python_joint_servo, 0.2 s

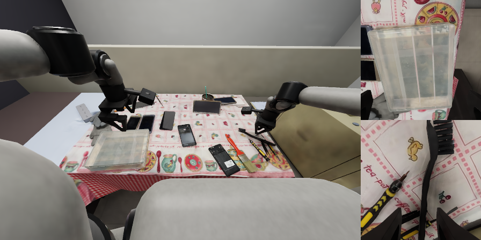R joints -55 73 -61 -113 17 58 -54, 434 -329 69, -1 0 -100, 83 -55 -1, 32. L joints -82 92 -70 -140 8 37 -79, 349 242 232, 0 0 -100, -100 1 0, 89. Torso joints 600. Base. Camera 63 61 508, 71 0 -70, 0 -100 0
right.servo_j([-0.963, 1.273, -1.064, -1.970, 0.291, 1.018, -0.939])
right.gripper.move(0.032)
left.servo_j([-1.435, 1.607, -1.217, -2.441, 0.136, 0.651, -1.372])
left.gripper.move(0.089)
torso.move(0.600)
base.move(0.000, 0.000, 0.000)

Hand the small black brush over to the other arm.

right.servo_j([-0.946, 1.265, -1.059, -1.954, 0.294, 1.022, -0.925])
